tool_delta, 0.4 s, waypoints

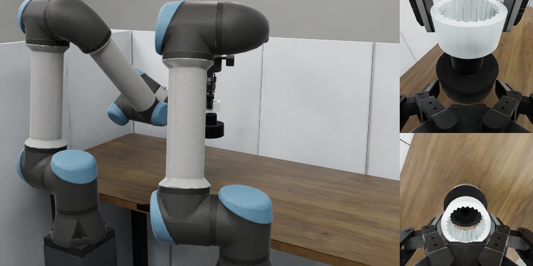R 34 360 1618, 0 100 0, -8 0 -100, 64. L 5 447 1621, 80 59 -7, -8 0 -100, 82. Camera 598, 0 27 96, 100 0 0

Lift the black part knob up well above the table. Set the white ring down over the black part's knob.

R500498510500500500460 L501499500500500500460
